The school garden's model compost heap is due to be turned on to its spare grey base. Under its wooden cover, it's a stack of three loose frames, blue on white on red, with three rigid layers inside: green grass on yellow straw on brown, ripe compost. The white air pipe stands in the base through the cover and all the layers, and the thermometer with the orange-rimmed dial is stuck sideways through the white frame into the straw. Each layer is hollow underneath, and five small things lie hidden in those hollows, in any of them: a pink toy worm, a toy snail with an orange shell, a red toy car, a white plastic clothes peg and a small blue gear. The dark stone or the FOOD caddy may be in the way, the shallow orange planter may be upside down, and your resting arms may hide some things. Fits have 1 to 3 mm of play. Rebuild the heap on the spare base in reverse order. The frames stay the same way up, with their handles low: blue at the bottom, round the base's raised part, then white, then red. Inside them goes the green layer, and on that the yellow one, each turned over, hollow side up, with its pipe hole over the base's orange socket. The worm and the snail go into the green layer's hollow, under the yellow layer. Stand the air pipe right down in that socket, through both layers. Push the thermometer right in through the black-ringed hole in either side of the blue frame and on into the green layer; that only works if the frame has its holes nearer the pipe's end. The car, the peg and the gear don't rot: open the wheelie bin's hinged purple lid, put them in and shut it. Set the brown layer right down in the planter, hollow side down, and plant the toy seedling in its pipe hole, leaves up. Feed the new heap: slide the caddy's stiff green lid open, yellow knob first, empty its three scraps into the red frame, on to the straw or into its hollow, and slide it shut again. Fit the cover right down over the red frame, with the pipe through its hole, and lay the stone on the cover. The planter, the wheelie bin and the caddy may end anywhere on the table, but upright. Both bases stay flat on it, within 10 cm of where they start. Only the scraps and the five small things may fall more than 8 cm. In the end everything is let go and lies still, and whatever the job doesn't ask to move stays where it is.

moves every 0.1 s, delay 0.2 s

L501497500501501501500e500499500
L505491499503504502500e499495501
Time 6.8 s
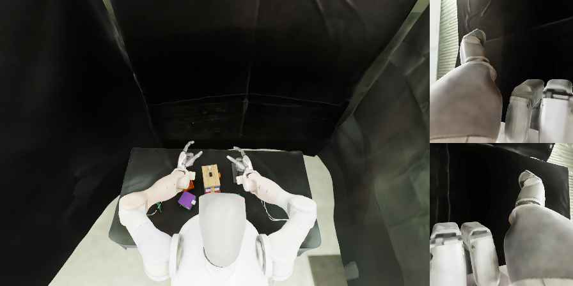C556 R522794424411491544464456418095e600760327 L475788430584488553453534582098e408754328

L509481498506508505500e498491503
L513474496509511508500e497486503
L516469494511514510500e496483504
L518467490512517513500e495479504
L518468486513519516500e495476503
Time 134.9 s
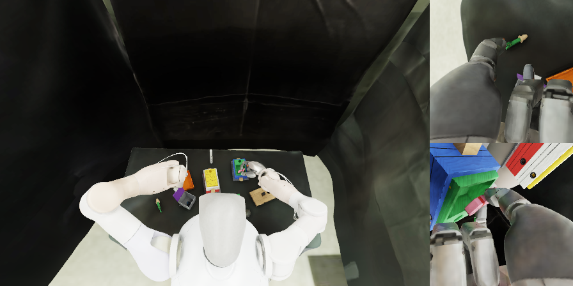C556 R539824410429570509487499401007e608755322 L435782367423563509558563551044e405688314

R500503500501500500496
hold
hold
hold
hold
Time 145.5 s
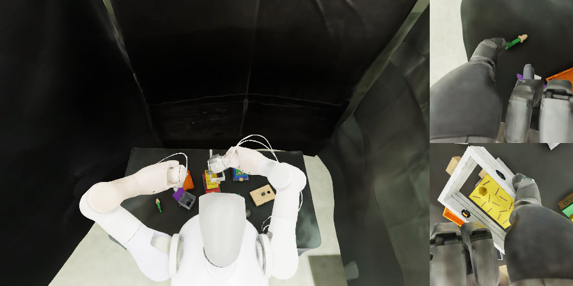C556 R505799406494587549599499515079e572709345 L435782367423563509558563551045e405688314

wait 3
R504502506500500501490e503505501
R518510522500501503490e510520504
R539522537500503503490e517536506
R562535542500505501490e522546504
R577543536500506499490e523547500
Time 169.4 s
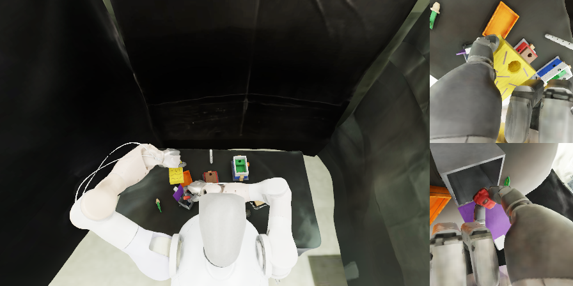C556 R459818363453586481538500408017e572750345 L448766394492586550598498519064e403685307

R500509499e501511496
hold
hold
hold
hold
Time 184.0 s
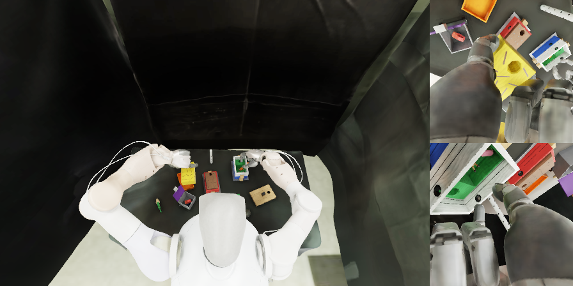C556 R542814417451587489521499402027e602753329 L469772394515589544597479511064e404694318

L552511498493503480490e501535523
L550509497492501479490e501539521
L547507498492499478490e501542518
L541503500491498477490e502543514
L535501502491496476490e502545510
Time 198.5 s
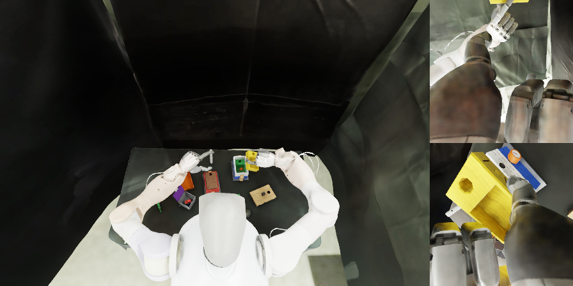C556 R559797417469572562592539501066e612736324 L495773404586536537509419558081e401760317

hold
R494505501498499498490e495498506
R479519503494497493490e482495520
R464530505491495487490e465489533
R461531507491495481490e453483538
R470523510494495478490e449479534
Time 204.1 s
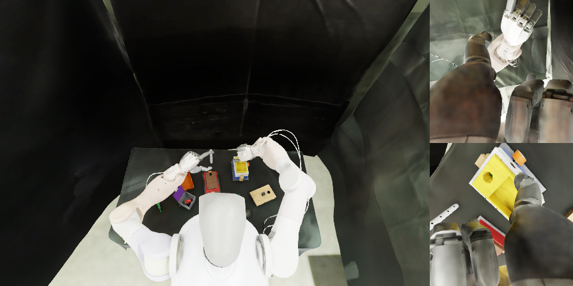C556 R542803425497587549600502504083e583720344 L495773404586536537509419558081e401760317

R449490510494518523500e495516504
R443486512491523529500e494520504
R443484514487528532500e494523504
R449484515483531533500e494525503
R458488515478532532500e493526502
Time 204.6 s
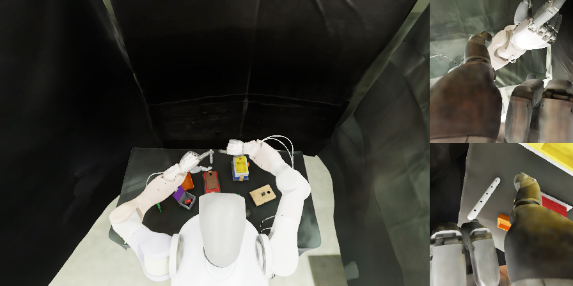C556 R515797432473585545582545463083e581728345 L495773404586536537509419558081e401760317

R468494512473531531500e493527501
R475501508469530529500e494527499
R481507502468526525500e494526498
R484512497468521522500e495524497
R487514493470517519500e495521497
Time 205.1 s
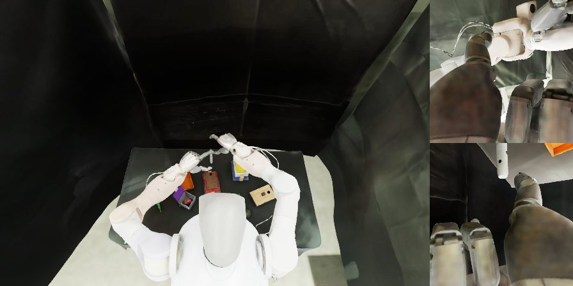C556 R497793438446580527514540409083e578741346 L495773404586536537509419558081e401760317

R489512491474512515500e497517497
R492509491481508510500e498512497
R495505494489504506500e499507498
R498502497496501502500e500503499
hold
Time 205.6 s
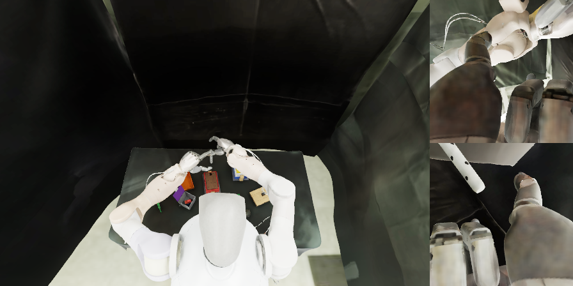C556 R491798434430570509488501401083e576749344 L495773404586536537509419558081e401760317

hold
hold
hold
R500501500500500500460
R500503500500500500460
R500503500500500500482
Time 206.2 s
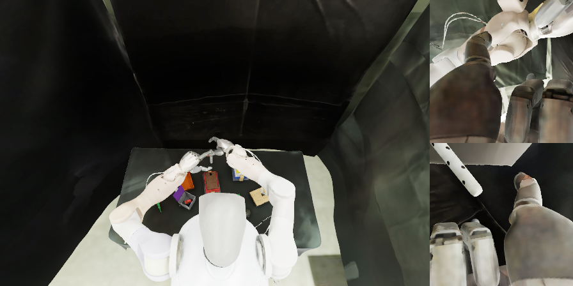C556 R491798434430570509488500401060e576750344 L495773404586536537509419558081e401760317

R500503501
R500503501
R499503500500500501500
R499504500
R500504500
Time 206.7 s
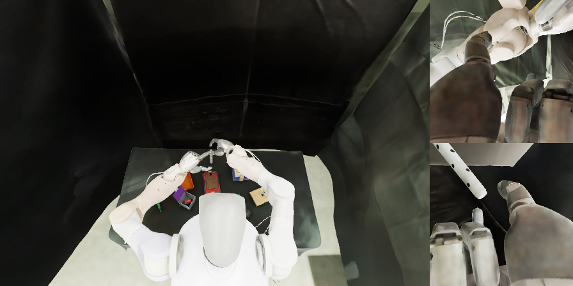C556 R491800434429570509488500401042e575750344 L495773404586536537509419558081e401760317

R500504499
R499504499
R499504500
R500503500
R500503500
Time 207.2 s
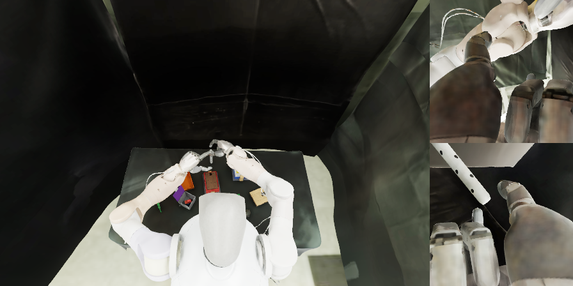C556 R491802434429570509488500401042e575752344 L495773404586536537509419558081e401760317

R500504500
R499504500
R499504500
R499504500
R500504500
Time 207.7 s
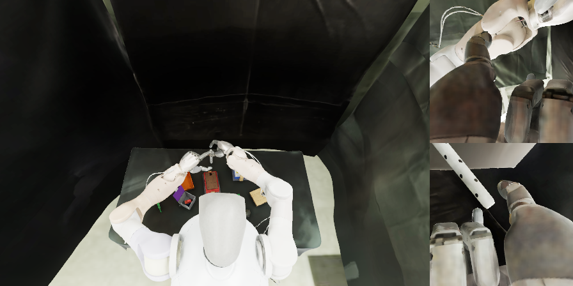C556 R491804434429570509488500401042e574752344 L495773404586536537509419558081e401760317

R500502499500500500460
R499500500500500500460
R500500500500500500490
R500500500500500500490
R500500500500500500490
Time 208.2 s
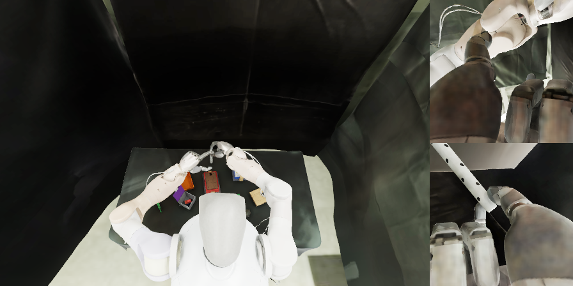C556 R491805434429570508488500401014e574753344 L495773404586536537509419558081e401760317

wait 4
R500499500
R500498500
R500497500
R500496500
R500494501
R501492501
R505486500
R509480500
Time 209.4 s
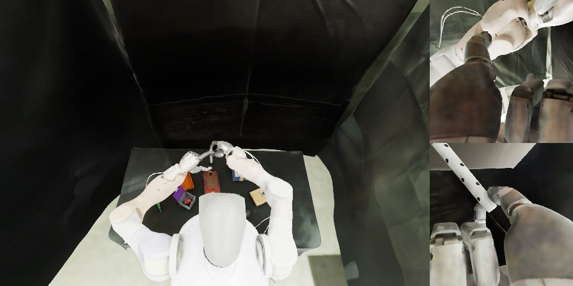C556 R491802434429570508488500401014e576751344 L495773404586536537509419558081e401760317

R521474500
R532470499
R522482501
R506496501
hold
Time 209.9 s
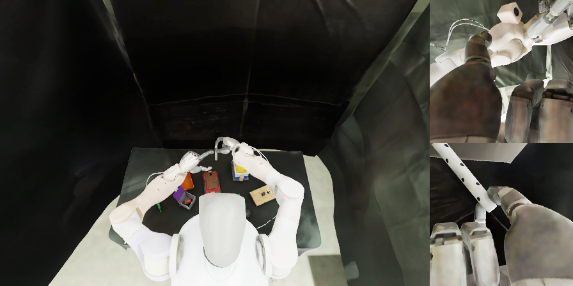C556 R501790434429570509488500401014e586745342 L495773404586536537509419558081e401760317

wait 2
R514482501499502500490e513491497
R542448499498505500490e537475487
R548441498499505500490e541473483
R526470499e520487490
R505494499
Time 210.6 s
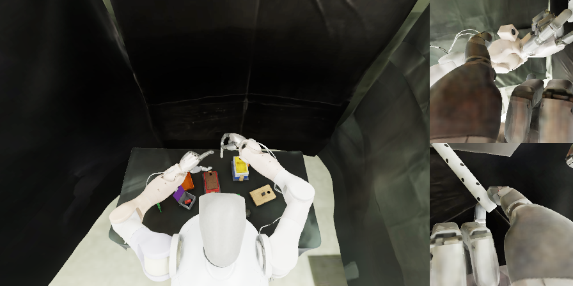C556 R513774432429570511483498401014e593740339 L495773404586536537509419558081e401760317

hold
hold
hold
R515504501501501500490e508502495
R547513500501503500490e524507482
R571520497501505500490e534509472
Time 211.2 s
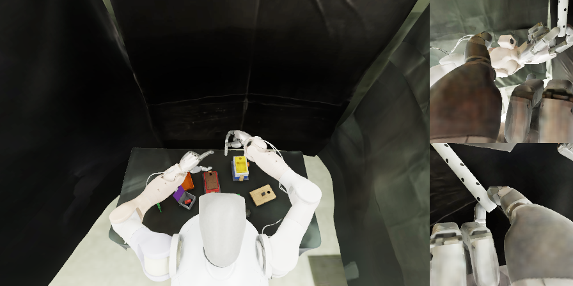C556 R517773432429570511483498402014e600738335 L495773404586536537509419558081e401760317

R560517495501504500490e528506475
R526507497e511502489
R504500499
hold
hold
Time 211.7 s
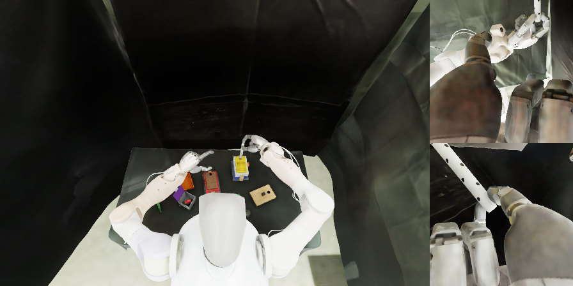C556 R538780430430570515478499402014e609741327 L495773404586536537509419558081e401760317

hold
R500501501
R499503501
R499505500
R500506500
R500507500
R500507500
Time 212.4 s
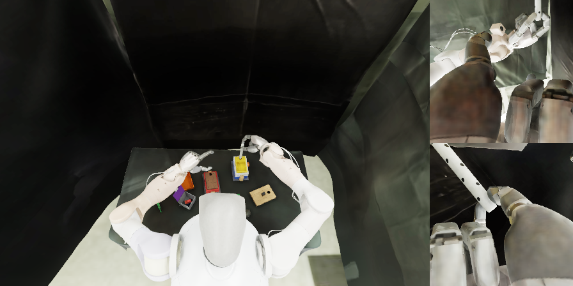C556 R538781430430570516478500402014e608741327 L495773404586536537509419558081e401760317

R500507500
R500507500
R499508500
R499509500
R500509500
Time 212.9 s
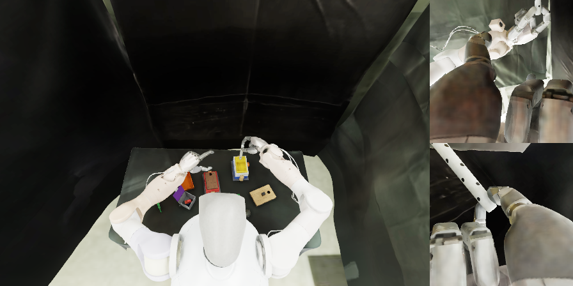C556 R538785430430570516478500403014e608743327 L495773404586536537509419558081e401760317

R500509500
R500510500
R500510500
R499509500
R499509500
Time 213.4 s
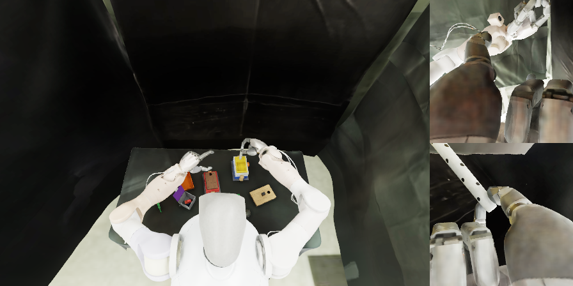C556 R538790430430570516478500402014e607744328 L495773404586536537509419558081e401760317

R500510499
R500510499
R500509500
R499509500
R499506500
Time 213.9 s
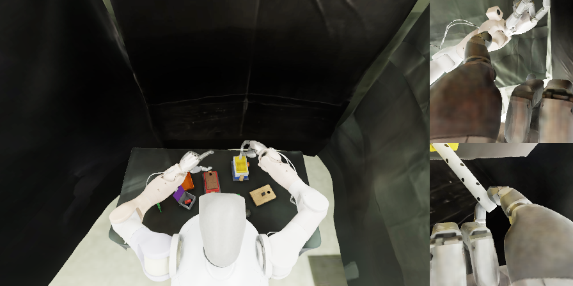C556 R538795430430570516478500402014e606746328 L495773404586536537509419558081e401760317

R500505500
R500506500
R500506500
R500505500
R500505500
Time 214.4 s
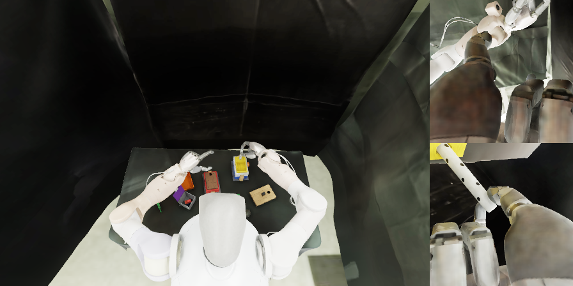C556 R538798430430570516478500402014e605747329 L495773404586536537509419558081e401760317

R499505500
R499505500
R500505500
R500504500
R500504500
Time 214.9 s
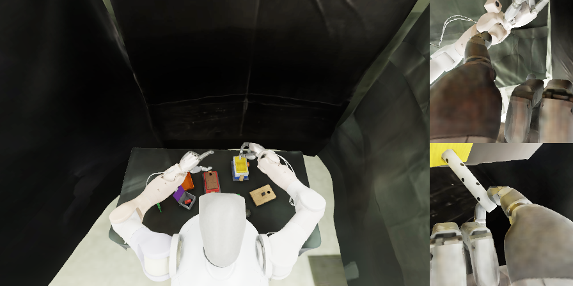C556 R538800430430570516478500402014e604748329 L495773404586536537509419558081e401760317

R500504499
R500504499
R500504500
R500504500
R500504500
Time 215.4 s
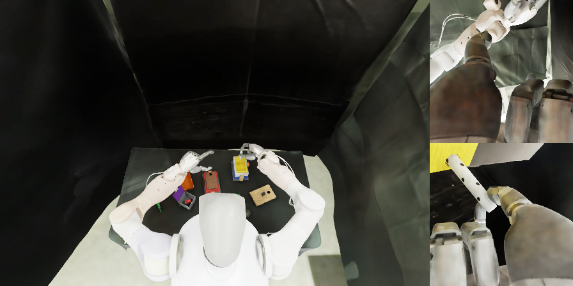C556 R538802430430570516478500402014e604749329 L495773404586536537509419558081e401760317

R500505500
R500504500
R500502500
hold
hold
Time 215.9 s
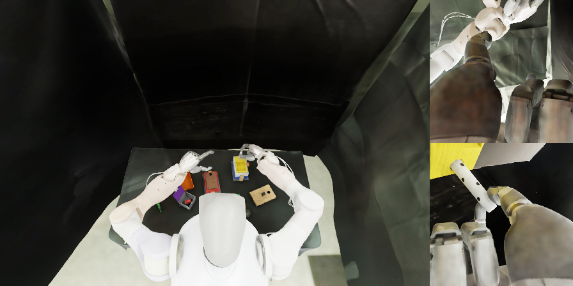C556 R538804430430570516478500402014e603750329 L495773404586536537509419558081e401760317

hold
R500502500
R501503500
R500500500
hold
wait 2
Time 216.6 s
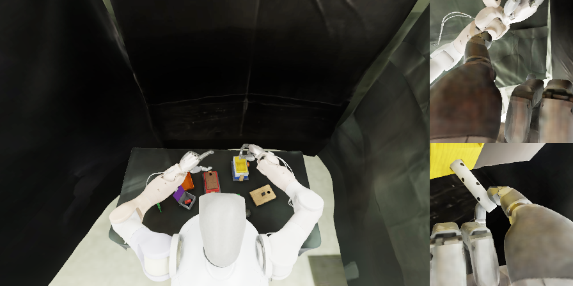C556 R538804430430569516478500402014e603750329 L495773404586536537509419558081e401760317

hold
R501499500500500500514
R501499500500500500507
R502500499500500500510
R502500499500500500508
R502500499500500500511
R502500499500500500509
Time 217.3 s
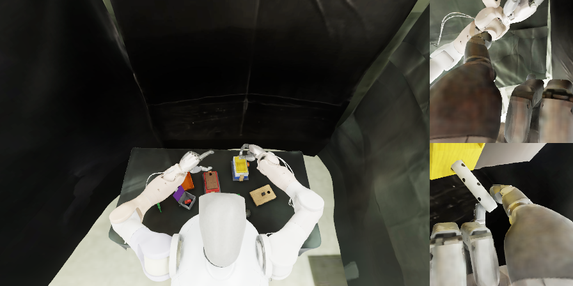C556 R538804430430570516478500402023e604750329 L495773404586536537509419558081e401760317

R502497500
R501494500
R500491500
R500488501
R500483501
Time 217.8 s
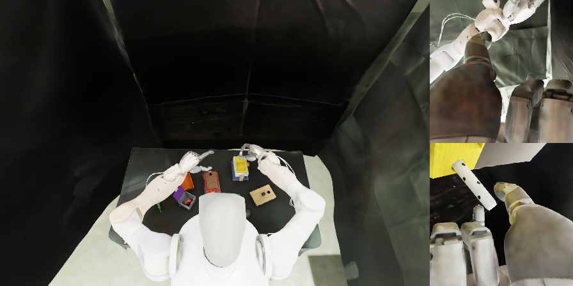C556 R539802429430570515478499402031e605748328 L495773404586536537509419558081e401760317

R500480500
R501476500
R501472501
R500483501
R500495501
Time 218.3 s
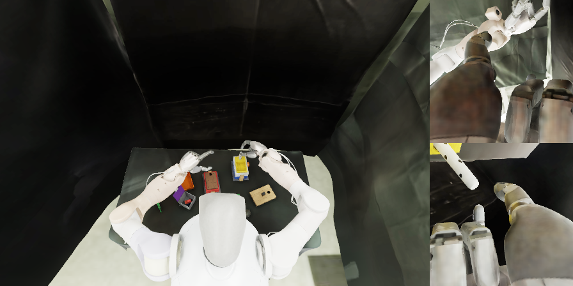C556 R539791429430570515478499402031e607745327 L495773404586536537509419558081e401759317

hold
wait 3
L488479502e492491496
L469441501e478475486
L466433498e476472483
L483467497e488486490
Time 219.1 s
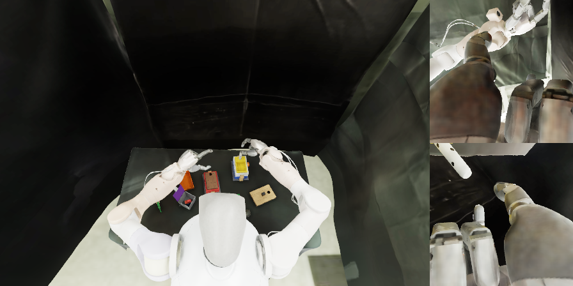C556 R539790430430570516478500402031e607744327 L489761404586536536509419558081e398757316

L497495499
hold
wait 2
R497501499501499500500e499500500
R490503497503496497500e497500503
R479505493505491493500e493498507
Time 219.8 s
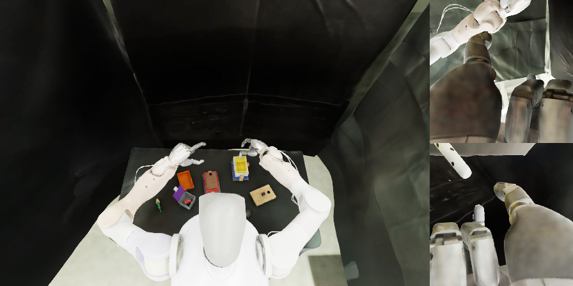C556 R539790429430570516478500402031e607744328 L484753403586536537509419558081e394751313

R469507490507487490500e489497510
R463509487510484487500e486496512
R457511482512480485500e484494514
R454512478513477483500e481492516
R453515474515474481500e478490516
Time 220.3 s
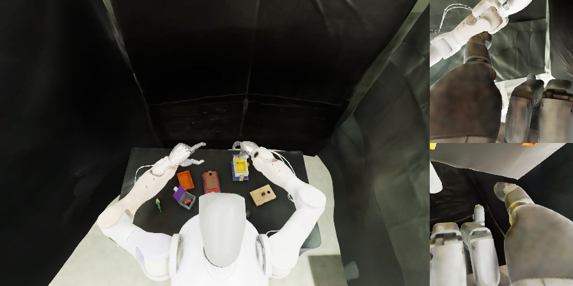C556 R522795423443582510506516402031e601742333 L484753403586536537509419558081e394751313

R455517472516472480500e476489516
R459518470517471479500e475488515
R464519469517470479500e475487514
R471521469518469478500e473485513
R478522471518469478500e474485511
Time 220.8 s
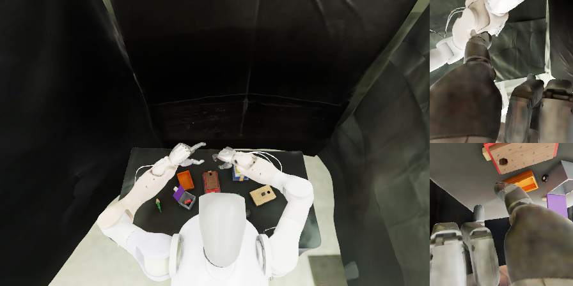C556 R501806409474596514563528428031e589736341 L484753403586536537509419558081e394751313

R485520475516470478500e474485509
R492519479515471479500e475485508
R497517483515473481500e477486506
R500515487513477482500e480487504
R503512491511480484500e482489503
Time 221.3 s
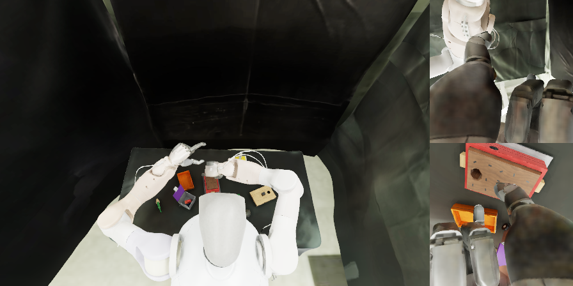C556 R495817397501593536598507481031e577729347 L484753403586536537509419558081e394751313

R504509494509483487500e486490502
R504505497507488491500e490493501
R502503498504493495500e494496500
R500501500501498498500e497499500
hold
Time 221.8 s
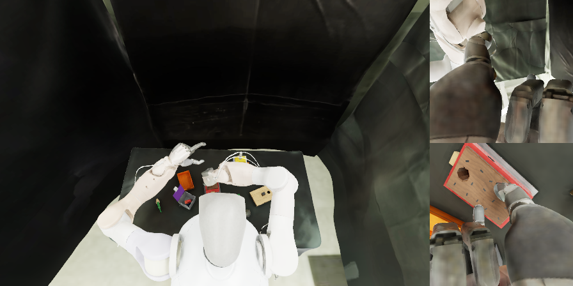C556 R497821395509586550599486507031e570724348 L484753403586536537509419558081e394751313

hold
hold
hold
R500501500500500500540
R500503500500500500540
R500503499500500500540
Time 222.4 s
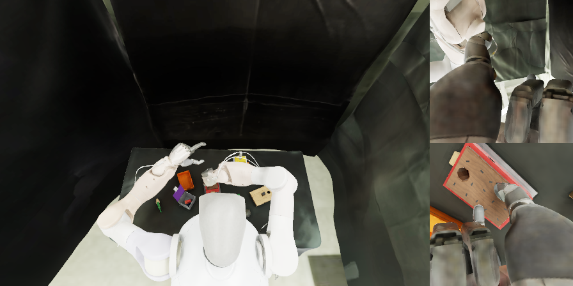C556 R497822395509586550599485507052e568723348 L484753403586536537509419558081e394751313

R500503499501500500526e487488500
R500504500501500500512e484486500
R499502501
R500505500
R500508500
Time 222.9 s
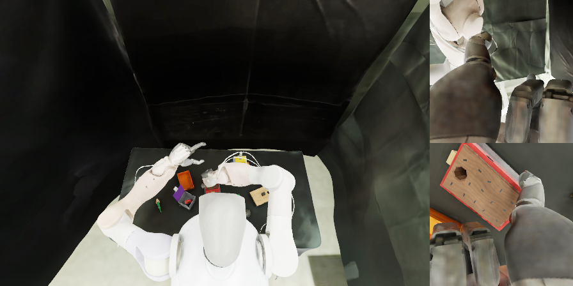C556 R497823395510586551599485507093e565721348 L484753403586536537509419558081e394751313

R500508500e491499500
R499507500e490498500
R499506500
R500507500
R500506500
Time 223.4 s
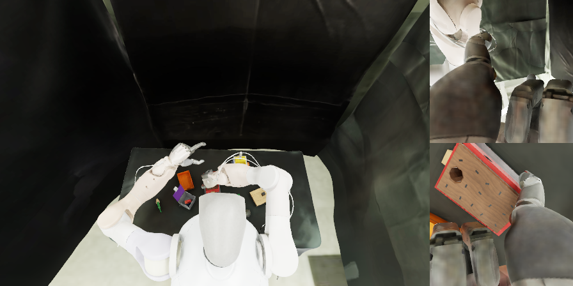C556 R497827395509586551599485507093e562722349 L484753403586536537509419558081e394751313

R500505500
R500505500
R500504500
R500504500e494499500
R500504500e494499500
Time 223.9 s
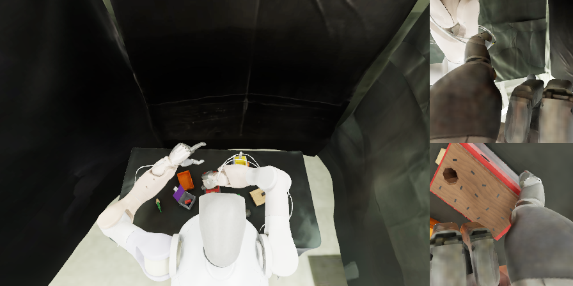C556 R497830395509586551599485507093e561724349 L484753403586536537509419558081e394751313

R499503500
R499503500
R500504500
R500504500
R500504500
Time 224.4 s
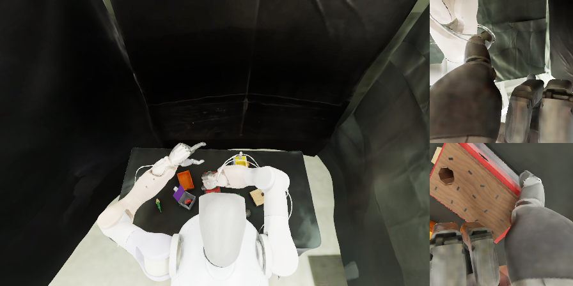C556 R497832395509586551599485507093e560724349 L484753403586536537509419558081e394751313

R500504500
R500504500
R499503500
R499501500500500500460
R500500500500500500460
